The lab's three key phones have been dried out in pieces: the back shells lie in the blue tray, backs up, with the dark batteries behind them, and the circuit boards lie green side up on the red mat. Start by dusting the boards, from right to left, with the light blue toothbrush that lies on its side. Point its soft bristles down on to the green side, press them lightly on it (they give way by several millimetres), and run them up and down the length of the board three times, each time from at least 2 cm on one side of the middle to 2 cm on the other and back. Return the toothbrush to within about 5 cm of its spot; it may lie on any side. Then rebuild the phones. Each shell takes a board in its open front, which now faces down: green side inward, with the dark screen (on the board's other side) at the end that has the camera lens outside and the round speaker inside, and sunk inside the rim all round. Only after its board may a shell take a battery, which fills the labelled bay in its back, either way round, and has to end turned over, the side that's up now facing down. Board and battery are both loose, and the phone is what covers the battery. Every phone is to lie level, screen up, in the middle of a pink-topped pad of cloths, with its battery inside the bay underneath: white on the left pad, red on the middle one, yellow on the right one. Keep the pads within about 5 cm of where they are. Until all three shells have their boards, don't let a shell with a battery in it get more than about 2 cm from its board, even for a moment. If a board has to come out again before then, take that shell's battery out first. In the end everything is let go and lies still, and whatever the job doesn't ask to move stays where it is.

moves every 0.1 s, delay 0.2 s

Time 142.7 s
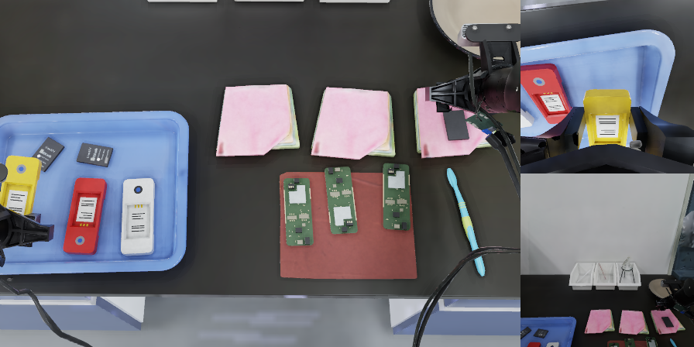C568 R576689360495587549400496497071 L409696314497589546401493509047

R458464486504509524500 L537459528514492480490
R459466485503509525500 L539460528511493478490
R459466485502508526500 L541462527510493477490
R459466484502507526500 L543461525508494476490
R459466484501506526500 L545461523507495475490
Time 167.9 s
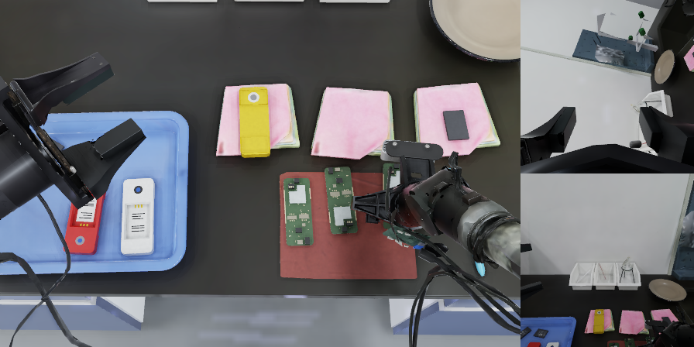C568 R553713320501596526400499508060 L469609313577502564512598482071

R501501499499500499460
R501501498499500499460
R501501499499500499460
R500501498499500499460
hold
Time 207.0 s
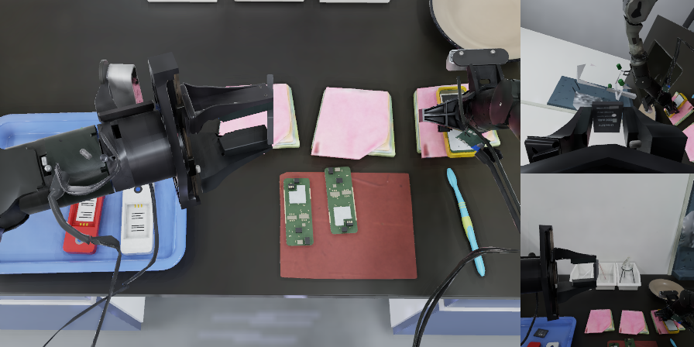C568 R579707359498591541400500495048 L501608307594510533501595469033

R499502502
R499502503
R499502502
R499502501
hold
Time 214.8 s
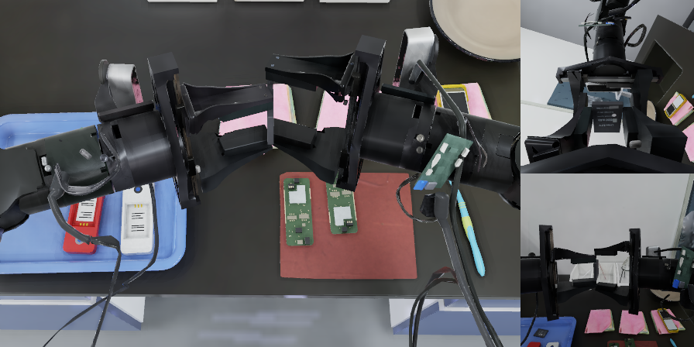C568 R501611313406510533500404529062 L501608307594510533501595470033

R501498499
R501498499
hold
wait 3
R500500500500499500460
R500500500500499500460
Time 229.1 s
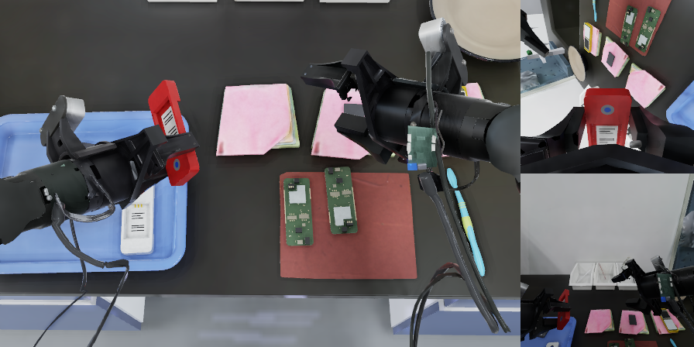C568 R517638328430552549454414524072 L477649318567555551445582485048

R489456474496498529500 L541439485492507470490
R490455474496498529500 L538438482492508471490
R493455474496497529500 L536436479491509471490
R495455474496496529500 L534435476491510471490
R496471485495497521500 L526445479492509475490
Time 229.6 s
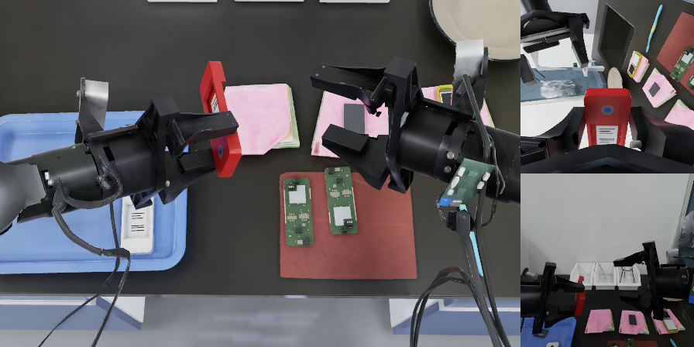C568 R514618315416524549485404522072 L491630312585535540472594480048

R495487497494497513500 L519456483493508480490
R495500506494498507500 L513466487495507484490
R494505510493498506500 L511471489496506487490
R494505510493499506500 L510474490496505488490
R494504510493499505500 L509475490496504489490
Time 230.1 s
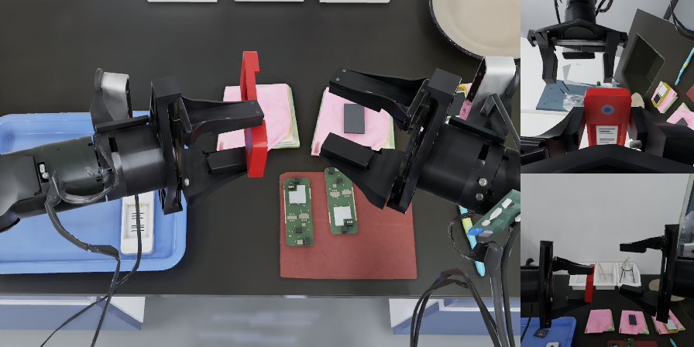C568 R514608308412509547501402519072 L498616307593519531489596474048

R495504509494499504500 L509476490496504489490
R496504507495499503500 L508476491497504489490
R497501504497499502500 L508476491497504489490
R498500501 L507477492497504489490
L506480493497504490490
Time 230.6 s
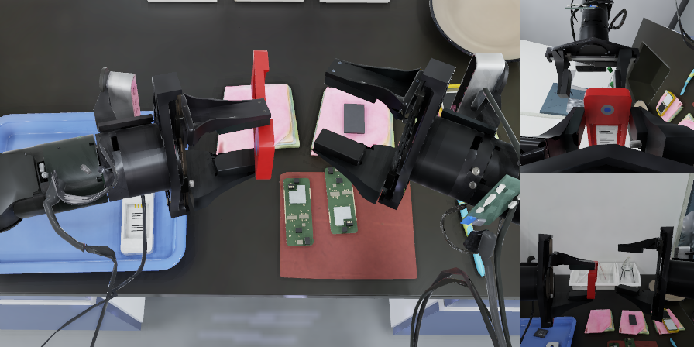C568 R513609310412507546505403525072 L500612305595515528493596472048

L505483494497503491490
L505484495498503492490
L504484495498503493490
L504484495498503493490
L503486495498502493490
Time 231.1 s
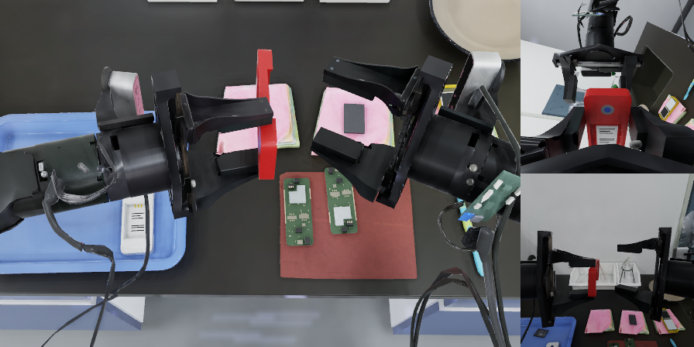C568 R513609310412508546505403526072 L501610304595513527495596471048

L503490496499501495490
L502494498499501497490
L500497500
hold
hold
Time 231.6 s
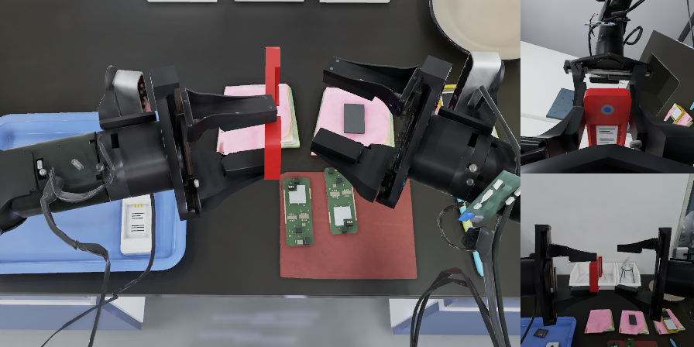C568 R513609310412508546505404526072 L502607303597508525500595470048

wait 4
R492500499500497500500
R485500499499495500500
R481500500499494500500
R487501501499496500500
R490501502499497500500
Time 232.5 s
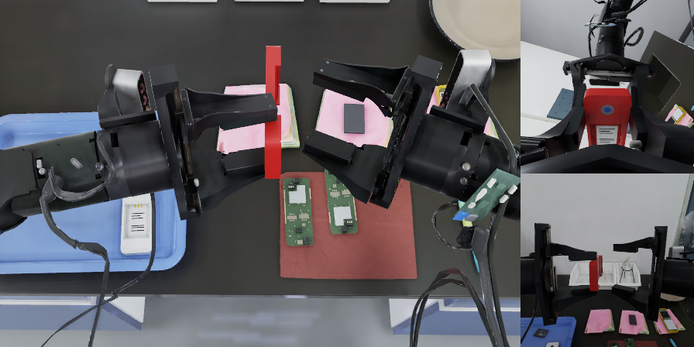C568 R510609309410508542504404526072 L502607303597508524500595470048

R491499502500498500500
R491499502500497500500
R491499501
R491499501500498500500
R491499500500497500500
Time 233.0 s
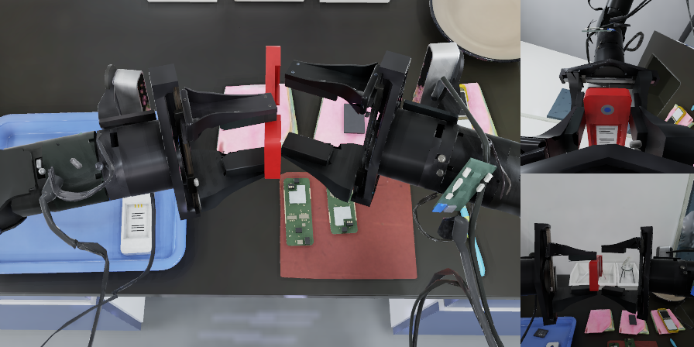C568 R505609309408509537502404528072 L502607303597508524500595470048

R493499502
R497499502
R499499501
R500498501
R500498501
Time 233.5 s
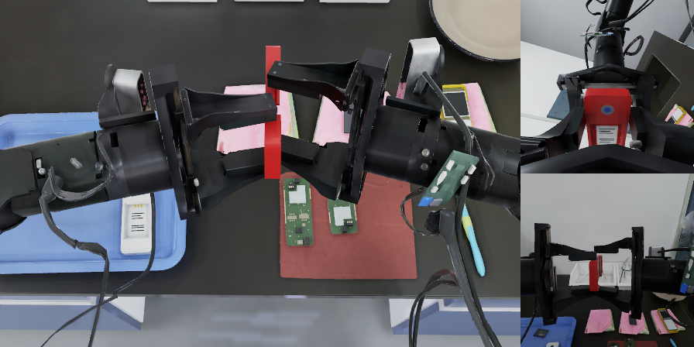C568 R502609309406510534500404529072 L502607303597508524500595470048

hold
hold
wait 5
R501500500500500500460
R501500500500500500460
R500500500500500500460
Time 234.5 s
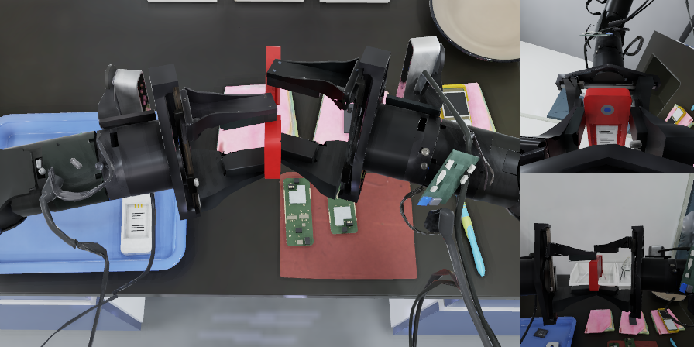C568 R501609309406509534501404528065 L502607303597508524500595470048

R500500500500500500460
R500500500500500500460
R500500500500500500460
hold
hold
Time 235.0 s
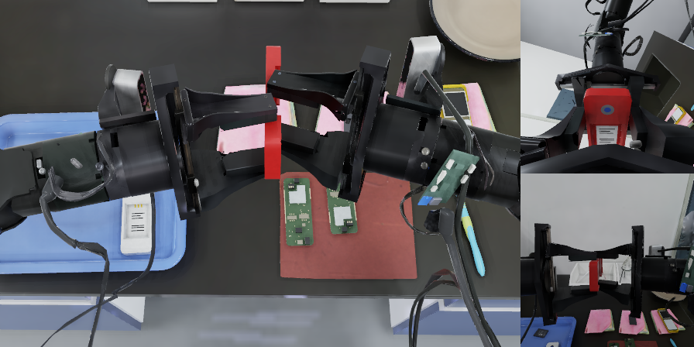C568 R501609309406509534501404528048 L502607303597508524500595470048

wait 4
L500500500500500500525
L500500500500500500525
L500500500500500500521
hold
hold
hold
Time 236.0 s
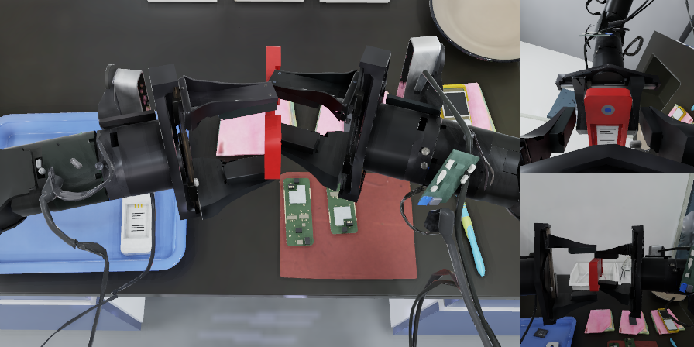C568 R501609309406509534501404528048 L502606303597508524500595470071

hold
L485501502501494499500
L470501504502489499500
L468501503502489499500
R511507504501504497490 L465501506503487498500
R522513509502508493490 L463504510502486499500
R523514509502508493490 L470505509501488499500
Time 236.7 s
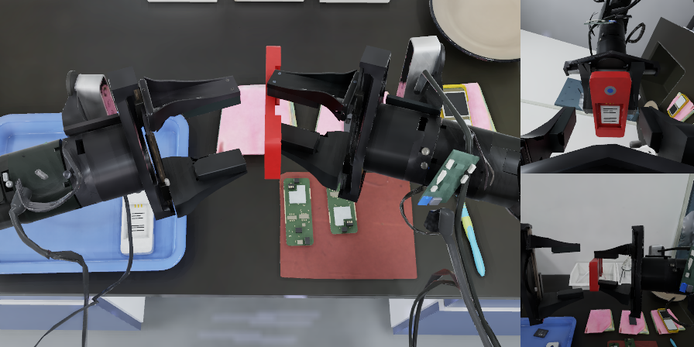C568 R502609310407509534501404528048 L494606304594506534504596473071

R513522511502504488490 L469506510501488499500
R502529514501501483490 L467508512501487499500
R498527512500499484490 L472507511501489499500
R495531516500498482490 L470508511501488499500
R493533518500497481490 L466508511501487499500
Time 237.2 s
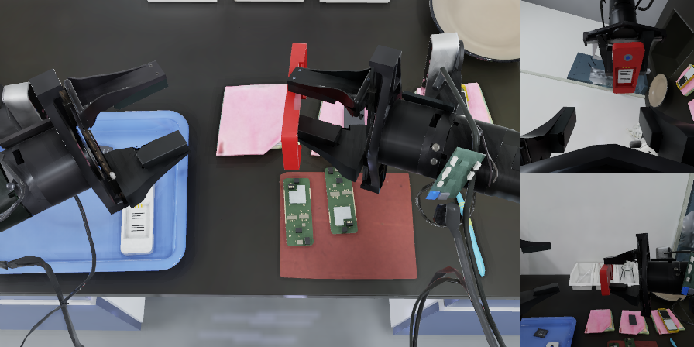C568 R507616315411521541489404526048 L480607309585503553510597478071

R494526514500498485490 L473508509501490499500
R494529515501498484490 L486506505500495499500
R494531517502498482490 L497505502
R496524515502498485490 L500504501
R497526517502498483490 L501505501
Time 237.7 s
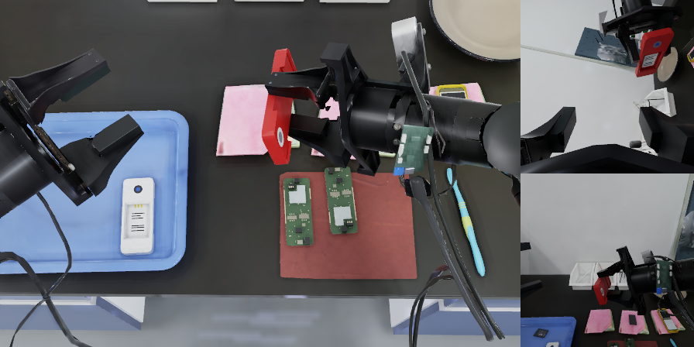C568 R504628321416541537467409525048 L469608313576501565513598484071

R497528519503498481490 L501505501
R498521515504499485490 L502505500
R499524517505499484490 L501504500
R499526520506499482490 L501503501
R501518517506499485490
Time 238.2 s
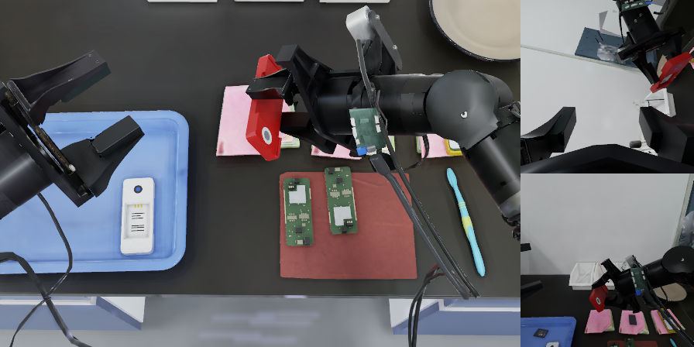C568 R501641328426559532446419523048 L469609313576501565513598483071

R502520520507499483490
R502522523508499482490
R503514519508500485490
R504516521509499484490
R504517524511499482490
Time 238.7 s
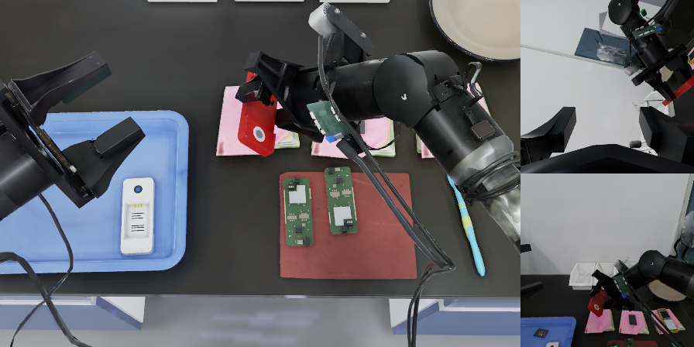C568 R499654335439573530428433518048 L469609313576501565514597483071

R504509520510499486490
R504512522511499484490
R504513526513498482490
R503516531515497479490
R504518533516497477490
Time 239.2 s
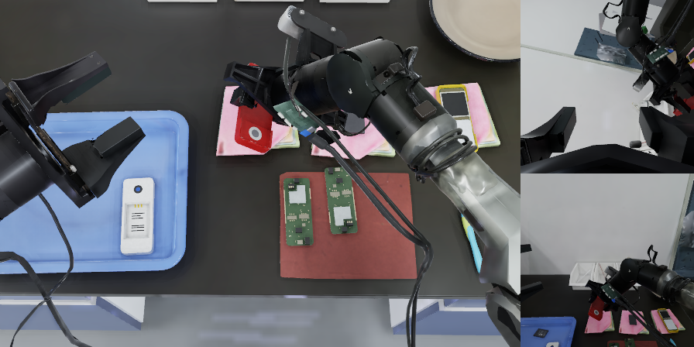C568 R497666342454583530415449512048 L469609313576501565514597482071

R506506525514499484490
R506504525514498484490
R505504528515498484490
R505499525515498486490
R506504523514498486490
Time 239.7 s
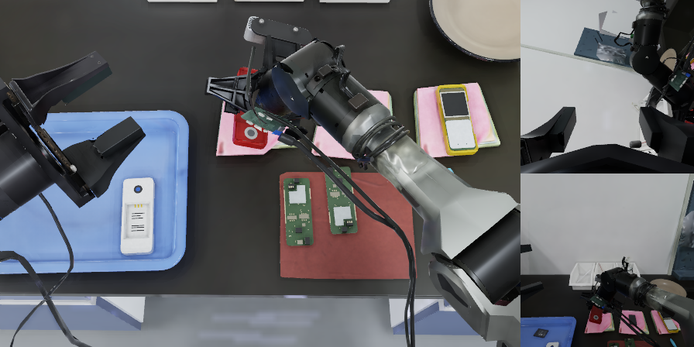C568 R495681350473590534405470504048 L469609313576501565514597482071

R505506523513497486490
R504506524513497486490
R505496520512498490490
R507491516510499493490
R508487513509499495490
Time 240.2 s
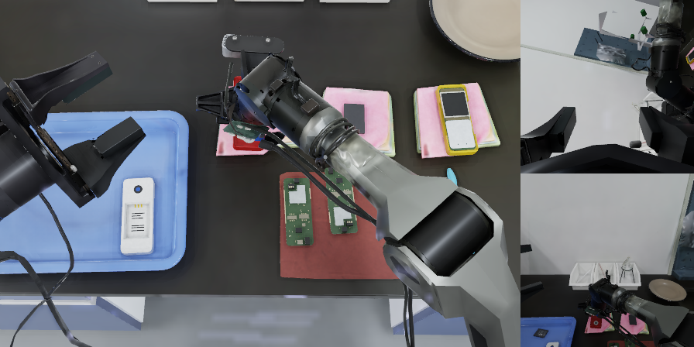C568 R494696355488593536401488498048 L469609313576501565514597482071

R509485513509499495490
R509484513509499495490
R508482513509499496490
R508479513509499496490
R508477512509499497490
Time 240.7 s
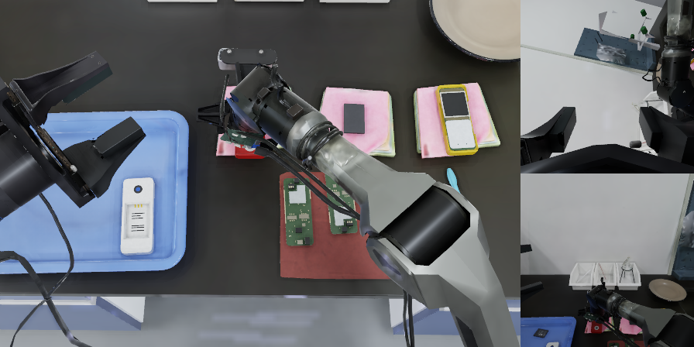C568 R494704355492594533400493497048 L469609313576501565514597482071

R508477512509499497490
R508477512509499497490
R508477512509499496490
R508476512510499497490
R509475511509499497490
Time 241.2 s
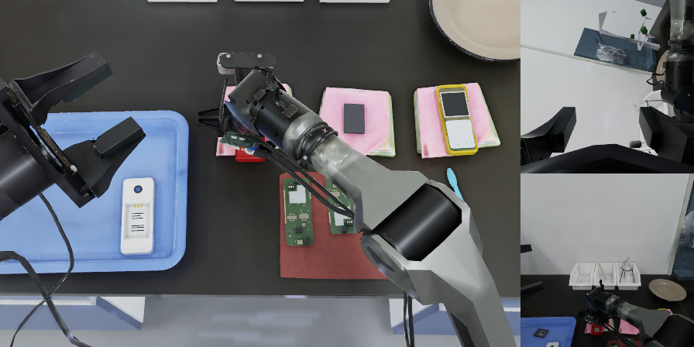C568 R494707355494595532400494497048 L469609313576501565514597482071

R509474511509499497490
R509474511509499497490
R509474511509499497490
R509474511509499497490
R509476510509499497490
R507479508507500498490
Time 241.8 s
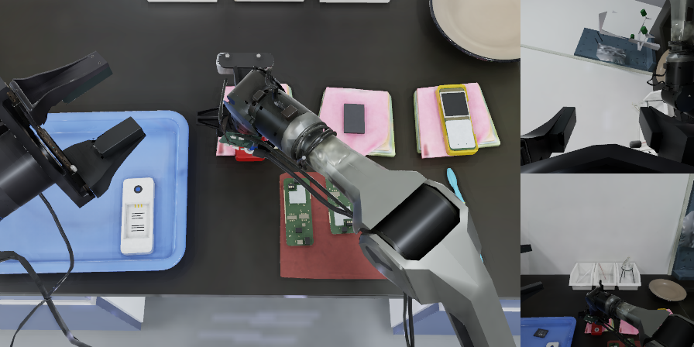C568 R494707356494594533400495497048 L469609313576501565514597482071

R505485506505500499490
R502493503503500499490
R501498501
hold
hold
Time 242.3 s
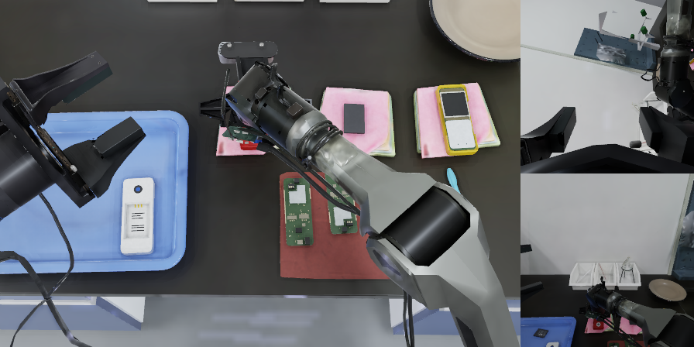C568 R496701358496592539400497496048 L469609313576501565514597482071

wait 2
R500505500499500499490
R500510500
R500512500498500499490
R500512500
R500515500498500498490
R499515500
R499514500498500498490
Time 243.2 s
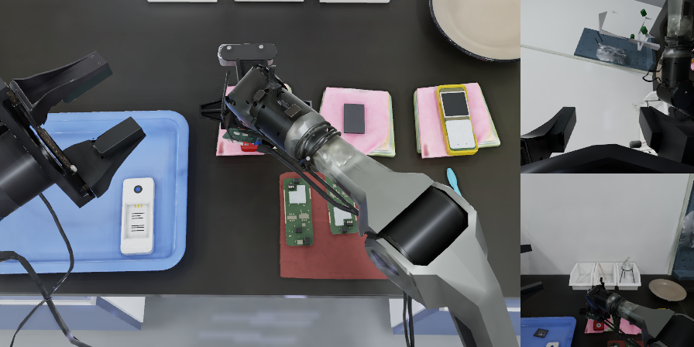C568 R497703358497592538400498496048 L469609313576501565514597482071

R499513501
R499512501
R499508502
R499505502
R499505502
